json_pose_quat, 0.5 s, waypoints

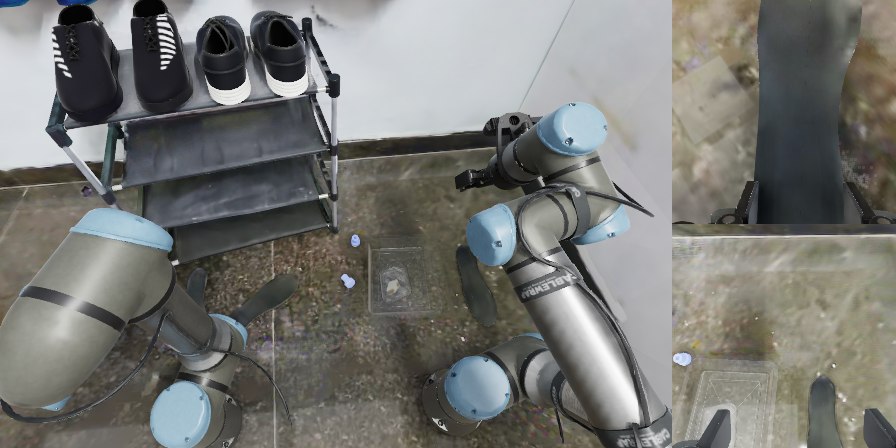R 378 -371 408, 46 -3 -89, 0 -100 3, 88. L 286 671 63, 23 33 -92, 82 -58 -1, 56. Camera -111 -9 1007, 57 -4 -82, -8 -100 -1
{"right": {"position": [0.378, -0.371, 0.408], "rotation": [0.015, 0.972, 0.002, 0.236], "gripper": 0.088}, "left": {"position": [0.286, 0.671, 0.063], "rotation": [0.099, -0.870, -0.448, -0.180], "gripper": 0.056}}

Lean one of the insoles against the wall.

{"left": {"position": [0.264, 0.512, 0.119], "rotation": [0.160, -0.933, -0.314, -0.076], "gripper": 0.016}}
